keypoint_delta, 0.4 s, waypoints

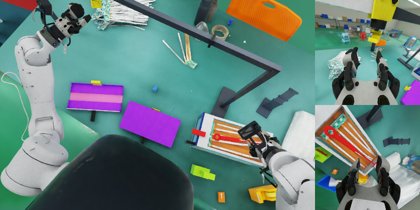R 384 724 39, 5 89 46, 80 -32 52, 49. L -283 601 515, 78 -10 62, 60 -15 -78, 50. Camera 982, 0 97 24, 100 0 0

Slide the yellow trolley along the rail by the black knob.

R493500509509506478490509489 L476479534493475498502475493
